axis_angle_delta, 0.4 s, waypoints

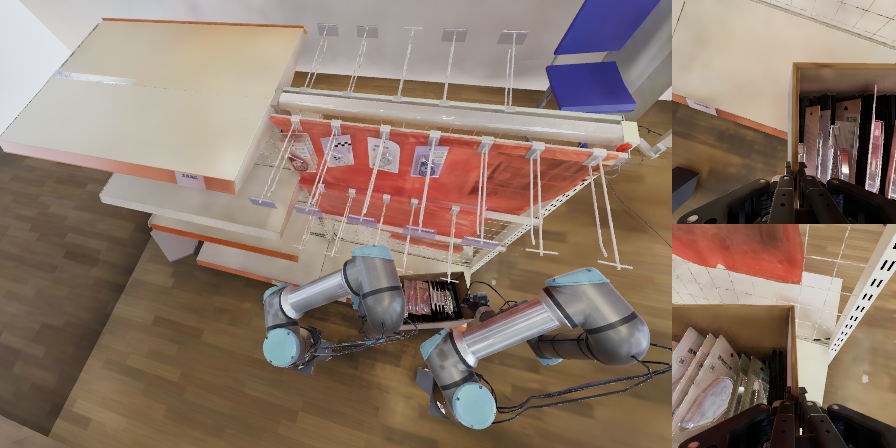R 413 -385 303, 52 16 -84, 29 -96 -1, 6. L 307 -7 304, 3 1 -100, 32 -95 0, 6. Camera 71 1 1763, 36 21 -91, 25 -96 -12

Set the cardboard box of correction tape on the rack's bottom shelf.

right position: 1.0 -1.1 -1.1; rotation: 0.02 -0.10 -0.99 3.8; gripper: 0.0
left position: 3.5 -0.4 -1.1; rotation: -0.04 -0.02 -1.00 3.9; gripper: 0.0
